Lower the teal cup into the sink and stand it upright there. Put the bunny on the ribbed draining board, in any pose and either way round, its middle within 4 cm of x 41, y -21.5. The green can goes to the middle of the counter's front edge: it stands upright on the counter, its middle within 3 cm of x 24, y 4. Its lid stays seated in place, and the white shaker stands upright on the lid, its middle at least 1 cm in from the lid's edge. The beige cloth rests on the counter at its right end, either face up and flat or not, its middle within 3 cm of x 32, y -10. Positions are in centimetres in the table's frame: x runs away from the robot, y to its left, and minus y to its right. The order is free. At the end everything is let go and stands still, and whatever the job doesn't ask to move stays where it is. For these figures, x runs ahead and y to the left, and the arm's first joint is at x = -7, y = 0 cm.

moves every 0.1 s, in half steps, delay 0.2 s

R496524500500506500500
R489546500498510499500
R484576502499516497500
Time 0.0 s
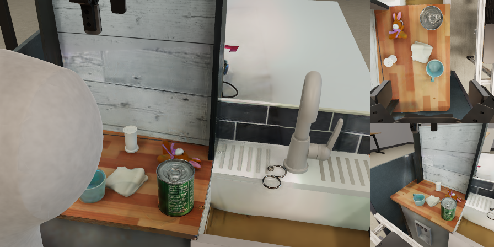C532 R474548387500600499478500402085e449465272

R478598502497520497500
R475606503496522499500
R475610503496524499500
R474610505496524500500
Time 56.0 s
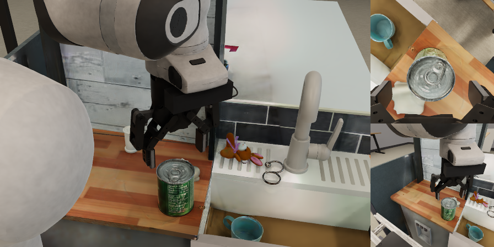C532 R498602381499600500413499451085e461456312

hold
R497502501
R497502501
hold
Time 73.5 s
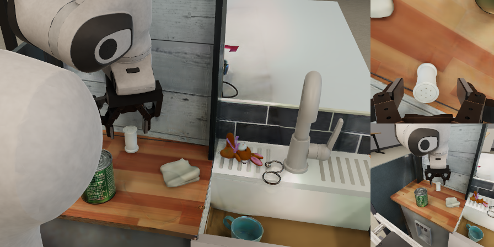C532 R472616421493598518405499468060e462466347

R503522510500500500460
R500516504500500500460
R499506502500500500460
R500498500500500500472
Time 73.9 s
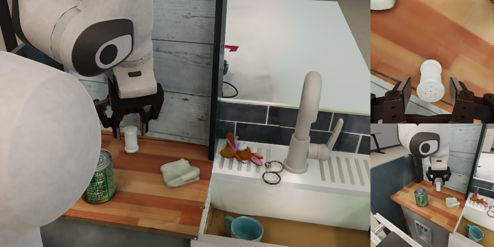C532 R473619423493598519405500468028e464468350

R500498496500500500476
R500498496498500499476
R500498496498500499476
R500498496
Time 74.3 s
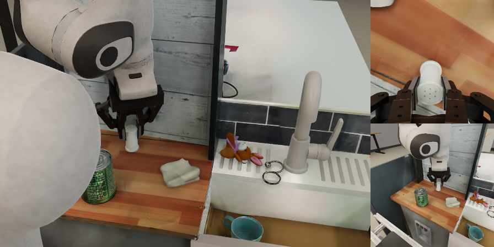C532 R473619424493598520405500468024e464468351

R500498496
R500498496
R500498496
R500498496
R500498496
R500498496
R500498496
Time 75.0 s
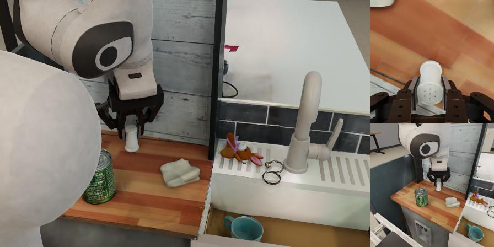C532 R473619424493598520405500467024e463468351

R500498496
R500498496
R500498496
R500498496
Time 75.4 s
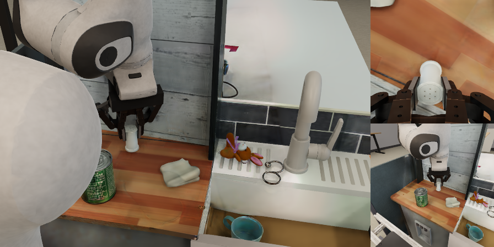C532 R473619424494598519405500467024e463468350

R498476489500496500490
R496452483498490499490
R488428463498476499490
R482404446498464499490
R472394427501454498490
R472392412501448496490
R472398401503444497490
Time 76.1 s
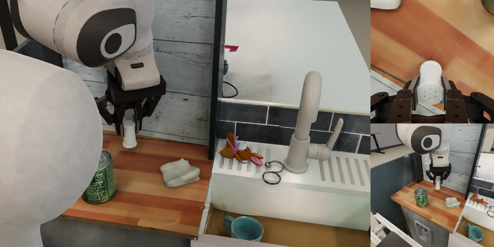C532 R471613421491598516410499457024e462465343

R474404396503444497490
R472420395505446498490
R473434397505450498490
R477452414505460498490
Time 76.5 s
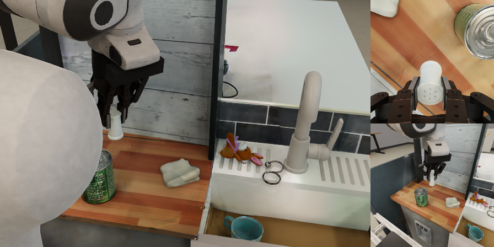C532 R466600408486598512426498433024e457458322

R478470423507464498490
R481484433507468498490
R483494440504470500490
R486496454504478500490
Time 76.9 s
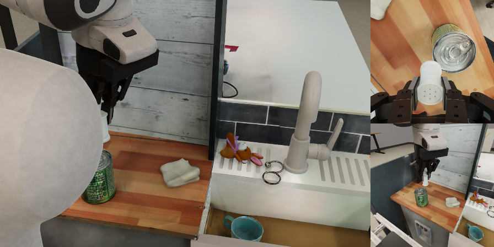C532 R463595397484598511439498421024e454456308

R489500468504484500490
R492504477506488500490
R494506483506490500490
R496506488506492500490
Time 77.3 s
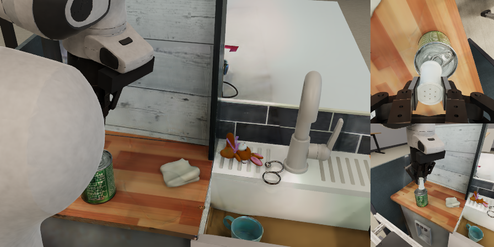C532 R461597391483598508446498416024e454456304

R498508493509494499490
R500510500509496499490
R502508501509498499490
R501510503506498500490
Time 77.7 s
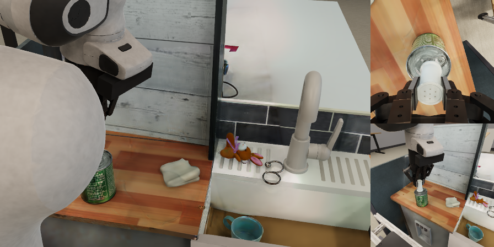C532 R460598389482598508448497415024e455456303

R503512503e492500516
R502510505e492500516
R504510506
R507510505
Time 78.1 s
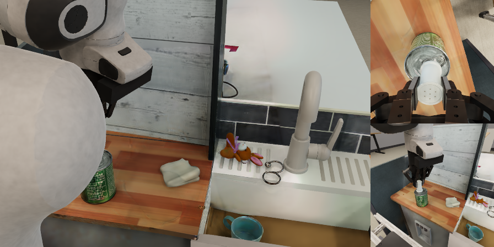C532 R460599389481598509448498415024e455456303

R509508505
R509508505504498495490
R507508503
R504506501
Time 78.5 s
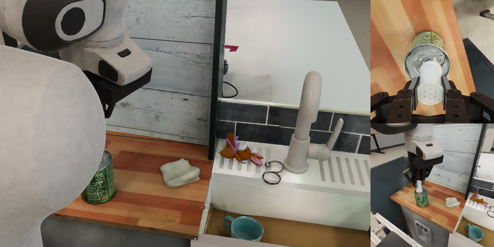C532 R460599389482598510448499414024e454456304

hold
hold
hold
hold
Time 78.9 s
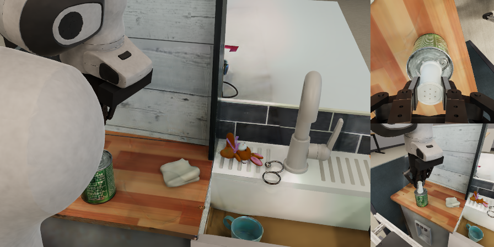C532 R460600389483598510449500414024e454456306

hold
R500498500502502501531
R500498500502500501531
R500498500500500500531
R499498497500500500523
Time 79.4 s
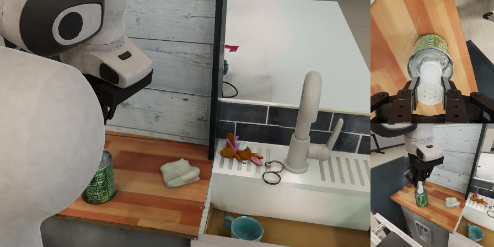C532 R461600389483598511448500414028e454456306

R499498497500500500509
hold
hold
hold
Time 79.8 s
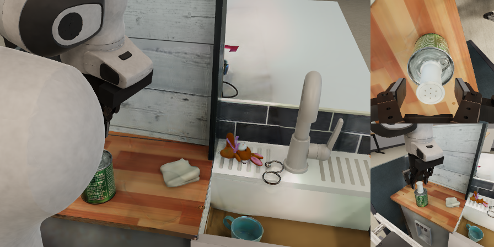C532 R461600389483598511448500414055e454456305

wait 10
R500478500
R500458500
R498428499
R503404499
R507396498
R508398501
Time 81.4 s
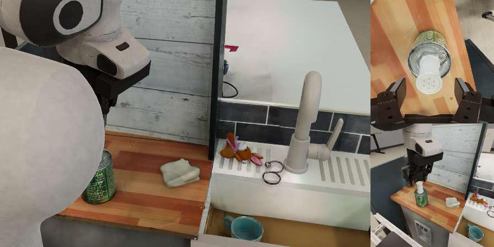C532 R460595389482598510450500414055e453457299

R509430499
R509462499
R509488499
R509502499493502497500
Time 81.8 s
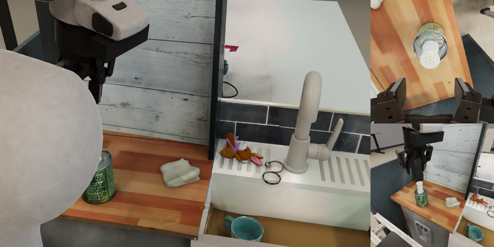C532 R459582390481597513449502414055e449460284

R510506497493502497500
R509504499493502497500
R508504501494502498500
R505502504
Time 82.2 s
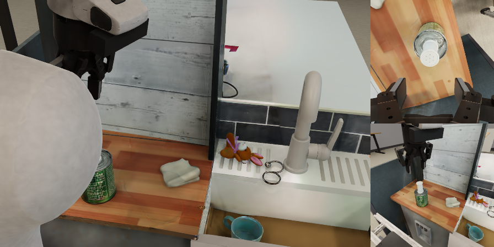C532 R460581389482598513449502414055e448461281

R502500507
R501500509
R500502506
R500504504
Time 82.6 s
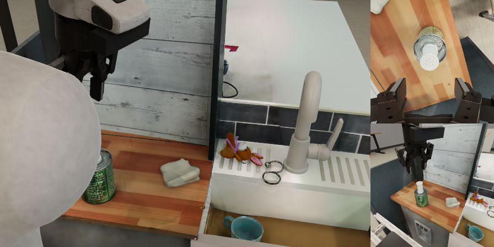C532 R461581389483598511448501414055e447461282

R499504502
hold
hold
hold
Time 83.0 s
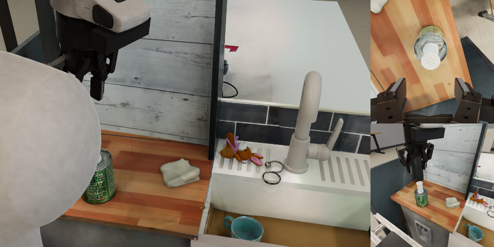C532 R460581389482598510448500414055e447460284

hold
hold
hold
hold
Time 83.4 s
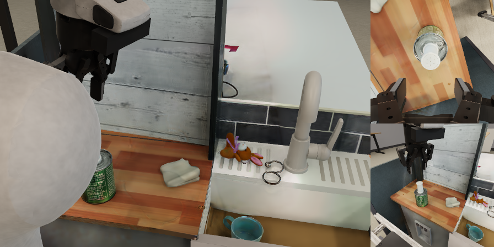C532 R460581389482598510448500414055e447460284

hold
hold
hold
hold
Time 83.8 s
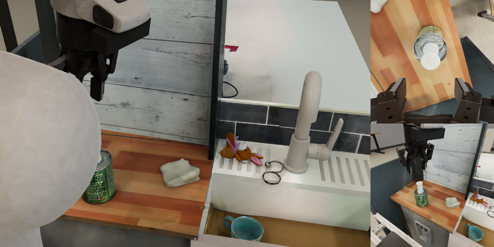C532 R460581389482598510448500414055e447460284

hold
hold
hold
hold
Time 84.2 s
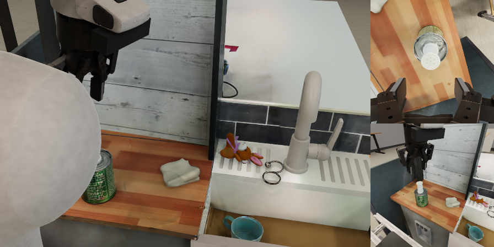C532 R460581389482598510448500414055e447460284

done
